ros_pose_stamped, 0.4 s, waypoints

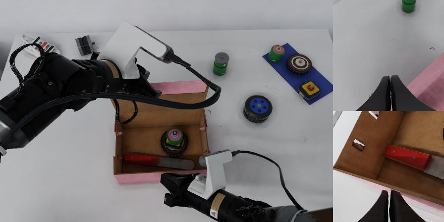R 193 15 69, 49 74 -45, 40 -65 -64, 0. L 353 62 230, 57 -37 -74, -58 -81 -5, 0. Camera 5 1 706, 49 2 -87, 1 -100 -2
right_pose: {position: {x: 0.1932, y: 0.0148, z: 0.0695}, orientation: {x: -0.848, y: -0.078, z: -0.329, w: 0.408}}
right_gripper: {position: 0.0000}
left_pose: {position: {x: 0.3531, y: 0.0617, z: 0.2300}, orientation: {x: 0.884, y: -0.294, z: 0.352, w: 0.091}}
left_gripper: {position: 0.0000}

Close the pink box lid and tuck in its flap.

right_pose: {position: {x: 0.1931, y: 0.0147, z: 0.0694}, orientation: {x: -0.848, y: -0.078, z: -0.329, w: 0.408}}
left_pose: {position: {x: 0.2935, y: 0.0554, z: 0.1846}, orientation: {x: 0.875, y: -0.345, z: 0.323, w: 0.105}}
